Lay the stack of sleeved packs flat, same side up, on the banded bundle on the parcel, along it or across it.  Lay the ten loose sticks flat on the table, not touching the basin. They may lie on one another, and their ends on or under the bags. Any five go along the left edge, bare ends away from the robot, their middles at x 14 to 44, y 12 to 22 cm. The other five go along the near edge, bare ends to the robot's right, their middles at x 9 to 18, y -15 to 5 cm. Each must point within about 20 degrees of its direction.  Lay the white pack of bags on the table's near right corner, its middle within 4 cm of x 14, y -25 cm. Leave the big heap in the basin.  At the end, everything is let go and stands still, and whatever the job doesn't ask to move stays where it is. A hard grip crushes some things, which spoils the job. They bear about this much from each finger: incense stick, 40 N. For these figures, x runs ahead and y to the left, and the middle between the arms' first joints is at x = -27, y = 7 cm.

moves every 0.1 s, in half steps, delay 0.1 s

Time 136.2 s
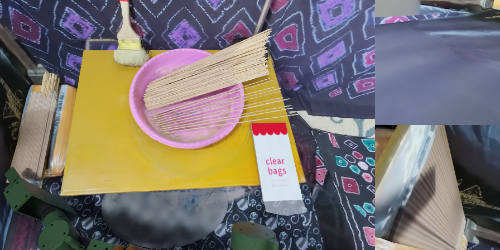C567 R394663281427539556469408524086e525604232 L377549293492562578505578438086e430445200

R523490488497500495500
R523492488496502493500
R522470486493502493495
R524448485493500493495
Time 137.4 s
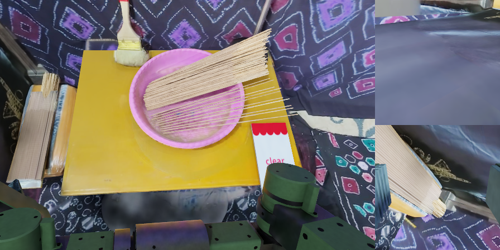C567 R408617275437556554458417537054e533592253 L377549293492562578505578438086e430445200

R545406488493510493494
R543404489495510492495
R543404489494510494494
R545404488494510494495
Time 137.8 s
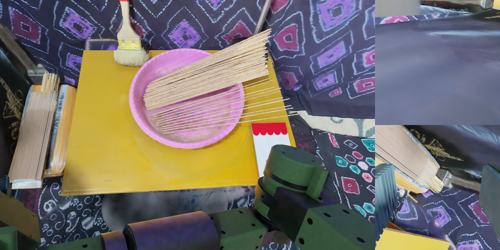C567 R419597272445562556457422545046e530585257 L377549293492562578505578438086e430445200

R525446494497506495500
R503486498e497484509
Re503492508
hold
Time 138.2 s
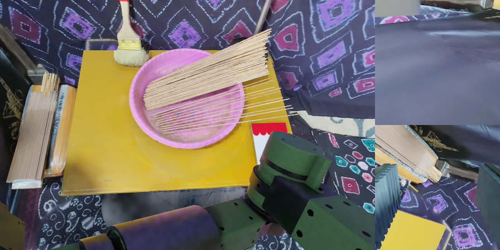C567 R421589271447564556456423547045e528581259 L377549293492562578505578438086e430445200

hold
hold
R510506508e510500505
R538520526501504497500e535500521
R575542550503510493500e566496536
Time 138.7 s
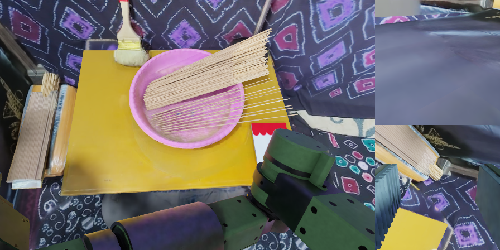C567 R425592274449564557456424547045e533580262 L377549293492562578505578438086e430445200

R611556569505516490500e596488550
R647562584506520487500e622478557
R680564591507522486500e648468557
R705558589506526484500e665456549
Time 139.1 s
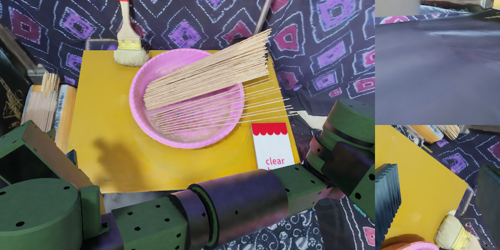C567 R455604290463566566457425550045e557575272 L377549293492562578505578438086e430445200

R724548582504528483500e673444536
R731536570503530486500e675434521
R732524553501532487500e669428503
R719512533500530488500e653430487
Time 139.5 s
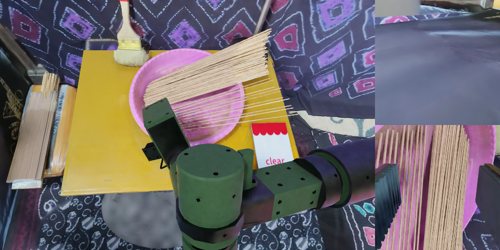C567 R503613304485567572462429559045e591563277 L377549293492562578505578438086e430445200

R698504520499528491500e637434476
R664500507500526493500e609444470
R620496499500520496500e576460475
R569496496499510498500e546476482
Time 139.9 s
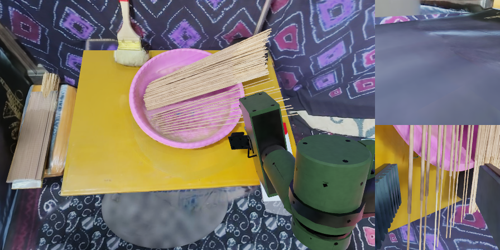C567 R538613306502568573470431565045e614552273 L377549293492562578505578438086e430445200

R525498498e517490494
R504500500
hold
hold
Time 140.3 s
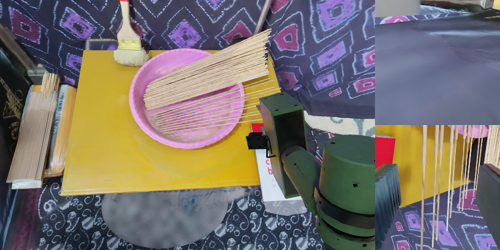C567 R542613305503568573470431566045e619550271 L377549293492562578505578438086e430445200

hold
R501508509
R501516516
R502518518
R501520521
R500512512
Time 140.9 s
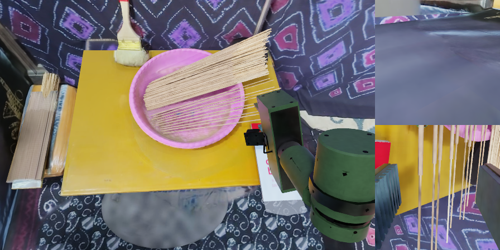C567 R541616309503568573471431566045e620550271 L377549293492562578505578438086e430445200

R500510512
R500514519
R502516522
R501512516
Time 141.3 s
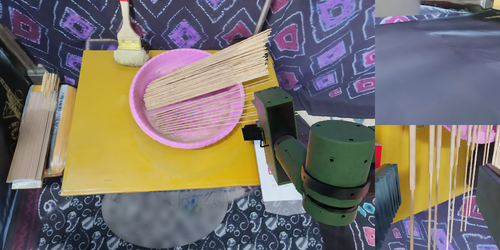C567 R541619313503568573471431566045e620551270 L377549293492562578505578438086e430445200

R500510514500500500492
R499510520500498500492
R500506514499498498490
R500502507499500498492
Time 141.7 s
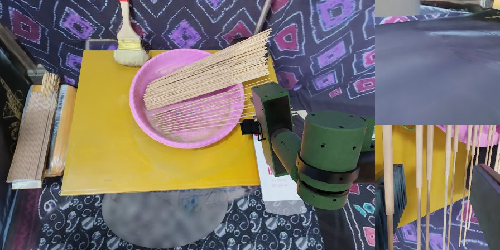C567 R542621316503568573470431566033e620552270 L377549293492562578505578438086e430445200

R498502508500500500493
R499506510500500500494
R500506507500500500490
R501506502500500500491
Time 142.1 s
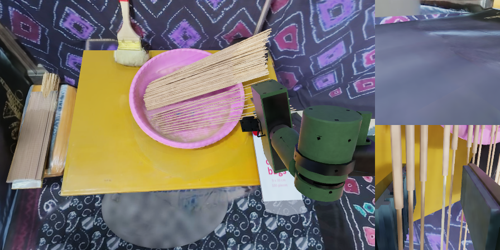C567 R542622318503569573470431566022e620552270 L377549293492562578505578438086e430445200

R501502502500500500491
R499500503502500499494
R499498503502500499493
R499496503500500500494
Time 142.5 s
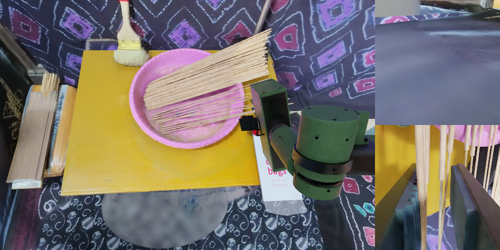C567 R541622318503568573470431566010e620552270 L377549293492562578505578438086e430445200

R499496503
R499498503
R498500501500500500495
R498500501500500500495
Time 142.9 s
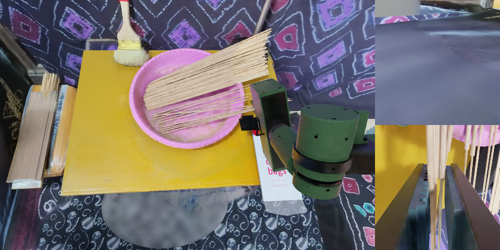C567 R541621319503568573471431566003e620552270 L377549293492562578505578438086e430445200

hold
hold
hold
R502494499
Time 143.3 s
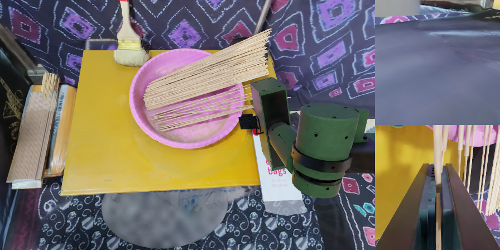C567 R541621319503568573471430566002e620551270 L377549293492562578505578438086e430445200

R500488500
R501474502
R500462500
R501448502
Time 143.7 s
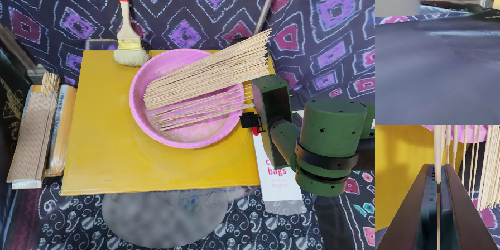C567 R541617319503568573469431566001e620548271 L377549293492562578505578438086e430445200

R501438502
R501434502
R501434502
R501462502
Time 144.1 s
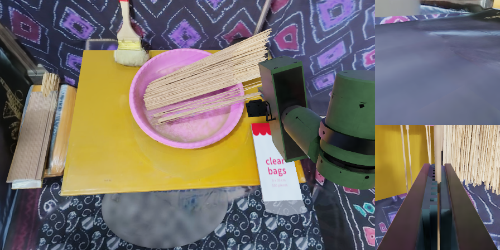C567 R541603319503568573470431566001e621542271 L377549293492562578505578438086e430445200

R500490500
hold
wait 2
R486512485495504503500e487510506
R450536441484510512500e452536521
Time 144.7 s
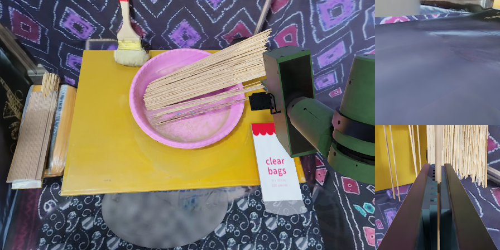C567 R541602318504569572471432567001e617542273 L377549293492562578505578438086e430445200

R416556392471518518500e413562532
R404556365465520520500e392576531
R413542368468516516500e399572520
R444526410479510509500e430550509
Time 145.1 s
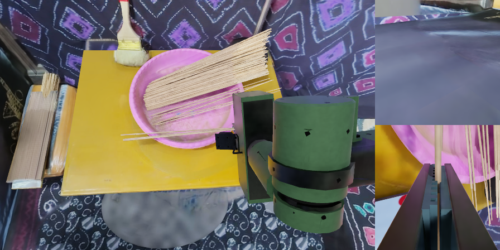C567 R523613292502584554491446584001e603552278 L377549293492562578505578438086e430445200

R477510465492504503500e471520502
R496502493
hold
hold
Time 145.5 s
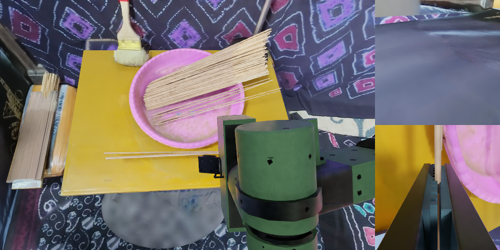C567 R520614288502586551492449586001e596558278 L377549293492562578505578438086e430445200

hold
R497512499
R494524499
R494526499
R494524499
R496522500
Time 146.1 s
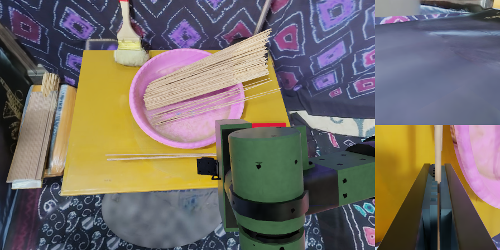C567 R519619287502586551493449586001e596560278 L377549293492562578505578438086e430445200

R497520499
R497520499
R498518501
R498516501
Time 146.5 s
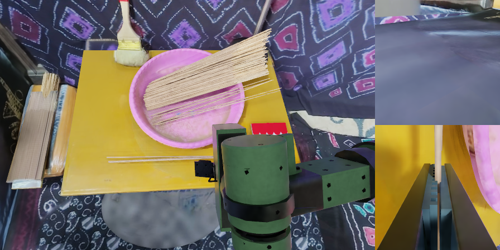C567 R518623288502586551493449586001e596562277 L377549293492562578505578438086e430445200

R498514501
R500510500
R500510500
R500510500
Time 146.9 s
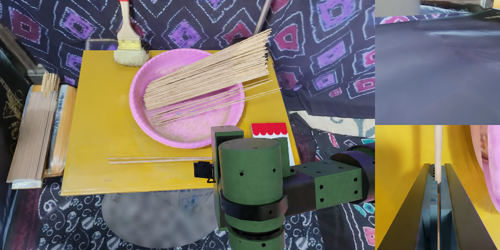C567 R518626288502586551493449586001e596564276 L377549293492562578505578438086e430445200

R499510498
R500510500
R500508500
R500508500
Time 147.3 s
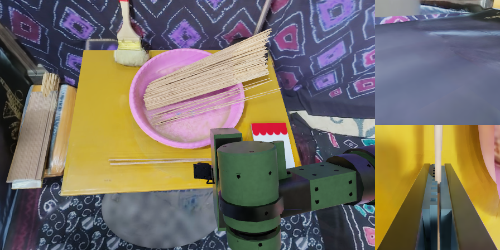C567 R518628288502586551493449586001e596565276 L377549293492562578505578438086e430445200

R500510500
R500510500
R500510500
R500508500
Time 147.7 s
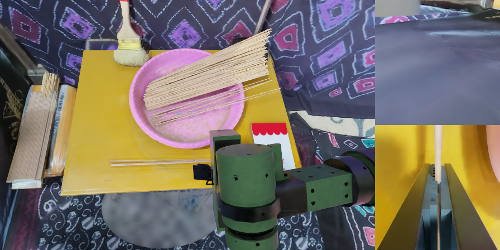C567 R518630288502586551493449586001e596566275 L377549293492562578505578438086e430445200

R500508500
R500510500
R499506498
hold
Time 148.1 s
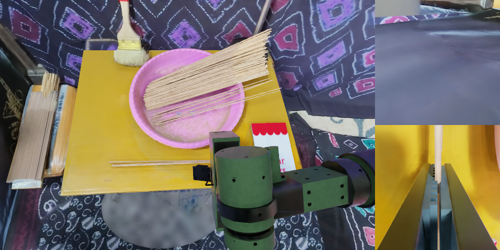C567 R518631288502586551493449586001e596567275 L377549293492562578505578438086e430445200

hold
hold
R501500502498500501513
R498500501498500501513
R500500500
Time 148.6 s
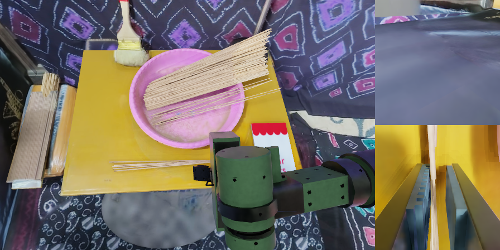C567 R518632288502586551493450586014e596567275 L377549293492562578505578438086e430445200

hold
hold
hold
R500496500
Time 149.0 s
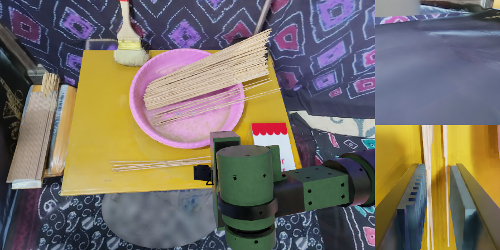C567 R518632288502586551493450586014e596567275 L377549293492562578505578438086e430445200

R500494500
R500484500
R500474500
R502450499502500499507
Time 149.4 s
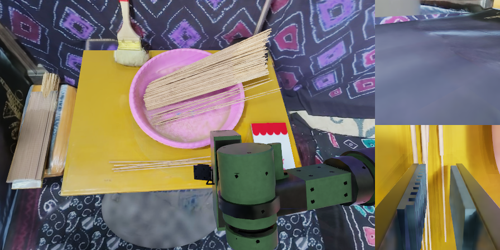C567 R518629288502587550494450586014e596564276 L377549293492562578505578438086e430445200

R503430498502500499507
R513428491500500500513
R525432484500500500511
R533434481500500500515
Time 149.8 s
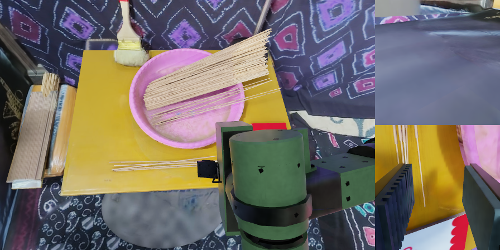C567 R521614285502586550493450586032e596558278 L377549293492562578505578438086e430445200

R532436479500500500512
R520464490
R504492500
hold
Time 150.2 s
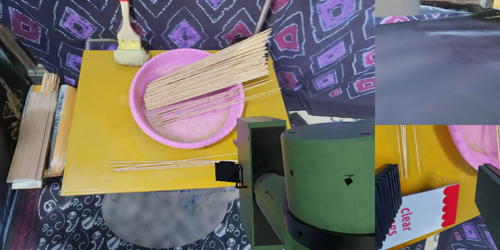C567 R525605282502586550493450586044e600552279 L377549293492562578505578438086e430445200

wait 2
R502504511503498501500e511498498
R508514538506494501500e534494490
R516524573512490500500e560486483
R532528601519486497500e578480474
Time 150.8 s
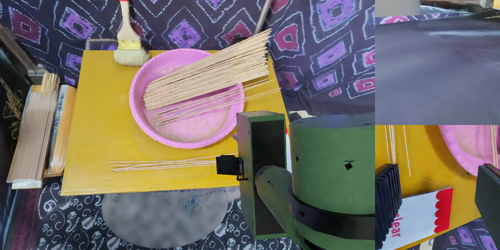C567 R526608291499584554489446583044e607551276 L377549293492562578505578438086e430445200

R549528613525482494500e589476464
R564524614525480491500e592476458
R568518602523478488500e582476457
R561510577520482487500e564480463
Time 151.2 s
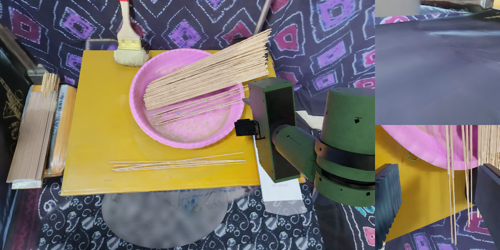C567 R538613314494573568472433569044e622547270 L377549293492562578505578438086e430445200

R541506542513490491500e535488477
R517502515505496497500e513496491
R504500502
hold
